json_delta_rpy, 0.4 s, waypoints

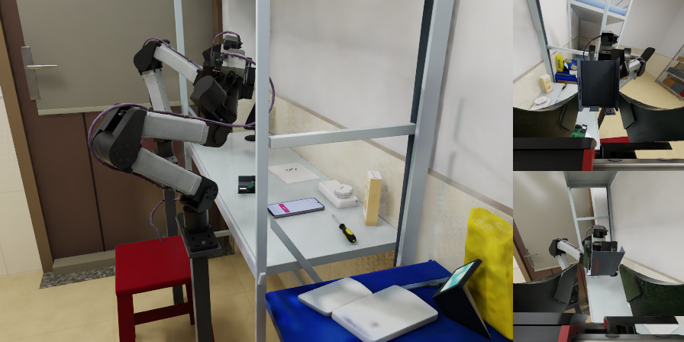R 152 -109 369, 29 78 56, 96 -26 -14, 87. L 183 -39 342, -10 -97 24, -97 15 20, 74. Camera -158 -1241 530, 31 88 -36, 94 -33 0

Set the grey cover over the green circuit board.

{"right": {"position": {"x": -6.3, "y": 27.5, "z": 12.6}, "rotation": {"roll": 1.9, "pitch": -2.2, "yaw": 1.3}}, "left": {"position": {"x": -38.4, "y": 22.1, "z": 18.6}, "rotation": {"roll": -6.2, "pitch": -5.6, "yaw": -3.4}, "grip": 0.39}}
